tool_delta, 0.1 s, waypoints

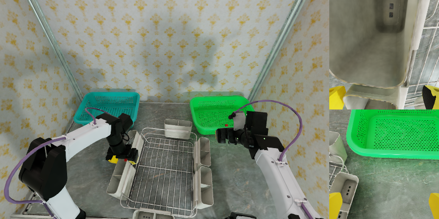R 289 594 432, -6 70 71, 100 0 9, 92. L -184 708 354, 14 97 -18, 98 -17 -13, 78. Camera 810, 0 72 70, 100 0 0

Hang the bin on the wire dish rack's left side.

R500500499500500500501 L488498470497509501501
